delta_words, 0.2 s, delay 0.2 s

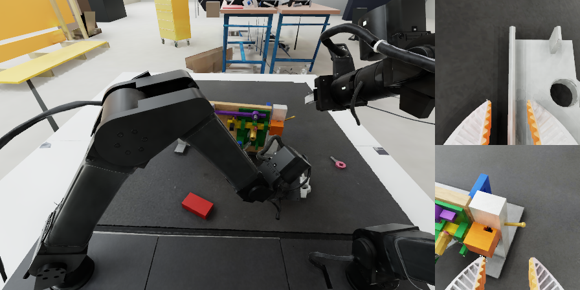R 234 216 424, -12 61 78, 99 0 16, 28. L 209 464 360, 57 64 51, 82 -41 -39, 22. Camera 487, 0 65 76, 100 0 0

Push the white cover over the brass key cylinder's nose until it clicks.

R close 1 L right 9 down 4 away 8 cw 1 tipright 1 close 1
